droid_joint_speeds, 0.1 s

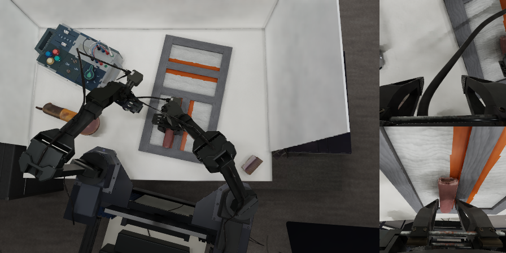R joints 49 37 6 16 60 40, 219 50 38, -33 1 -95, 0 -100 -1, 38. L joints -14 -3 38 0 56 5, 280 228 154, -2 1 -100, -35 -94 0, 56. Camera 85 -73 1202, 15 3 -99, 22 -98 0

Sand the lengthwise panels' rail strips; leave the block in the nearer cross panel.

[-0.14, 0.07, -0.15, -0.06, 0.13, -0.09, 1.00, 0.00, 0.00, 0.00, 0.00, 0.00, 0.00, 0.16]
